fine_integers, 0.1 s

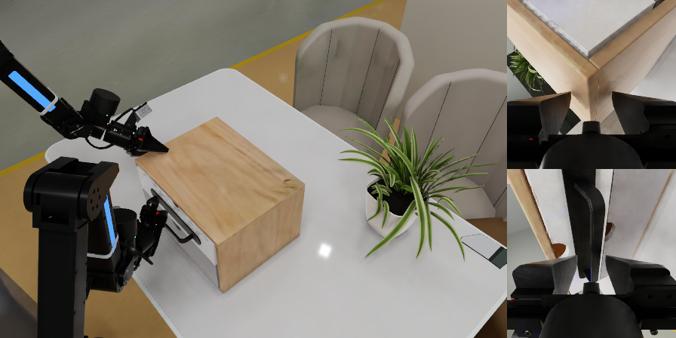R 334 -17 159, 79 43 -45, -50 2 -86, 38. L 452 143 195, 63 -58 -51, 5 69 -72, 51. Camera 58 -623 956, 49 51 -71, 72 -69 -1
33386,-1739,15865,-16263,12823,-5058,3813,45239,14329,19508,-2932,22678,-9981,5141

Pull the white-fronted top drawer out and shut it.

33809,-1509,15388,-16324,12857,-5077,2494,44899,14357,18145,-3243,23033,-9660,5006
